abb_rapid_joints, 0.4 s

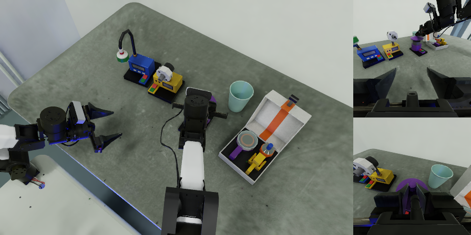R joints 31 114 76 12 8 4, 510 -35 126, 82 32 -47, 37 -93 -1, 18. L joints -30 56 10 28 -1 1, 275 146 110, 82 -46 -35, -49 -87 0, 83. Camera 80 -241 821, 40 29 -87, 59 -81 0
T_ROB_R: MoveAbsJ [31.1,113.9,75.9,11.5,7.8,4.0], vmax, fine, tool0;
T_ROB_R: g_MoveTo 18.1;
T_ROB_L: MoveAbsJ [-30.1,56.2,10.0,27.6,-0.7,0.9], vmax, fine, tool0;
T_ROB_L: g_MoveTo 82.9;

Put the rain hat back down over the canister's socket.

T_ROB_R: MoveAbsJ [31.1,113.9,75.6,12.3,7.8,4.0], vmax, fine, tool0;
T_ROB_R: g_MoveTo 7.1;
T_ROB_L: g_MoveTo 83.8;
